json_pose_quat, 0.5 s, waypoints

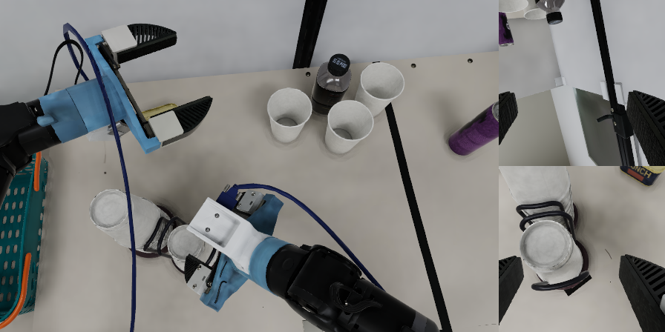R 245 12 175, 37 51 -78, 78 -62 -3, 85. L 457 20 305, 45 -86 -24, 89 40 21, 95. Camera 166 -40 720, 32 -3 -95, -11 -99 -1
{"right": {"position": [0.245, 0.012, 0.175], "rotation": [0.157, -0.850, -0.407, -0.295], "gripper": 0.085}, "left": {"position": [0.457, 0.020, 0.305], "rotation": [0.557, 0.481, 0.625, -0.260], "gripper": 0.095}}

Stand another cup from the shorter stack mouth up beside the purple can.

{"right": {"position": [0.223, 0.031, 0.174], "rotation": [0.161, -0.829, -0.451, -0.288], "gripper": 0.086}}
